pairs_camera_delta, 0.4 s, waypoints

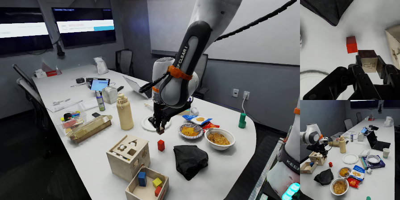R 52 142 719, 0 86 51, -81 30 -51, 29. Camera 615, -10 -90 -43

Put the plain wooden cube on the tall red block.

position x=+1 y=+24 z=+50 rotation rx=-1.3 ry=-7.8 rz=-3.1 grip=-29
